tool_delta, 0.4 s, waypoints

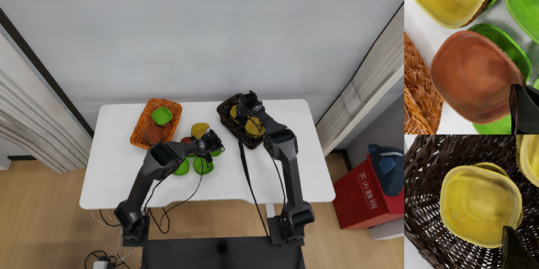R 184 1039 703, -2 96 27, -7 27 -96, 26. L -32 1068 524, -30 91 28, 62 40 -67, 4. Camera 1152, -1 87 50, 100 1 0

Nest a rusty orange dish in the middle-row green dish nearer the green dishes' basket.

R517501523501498500499 L504514525500499501496
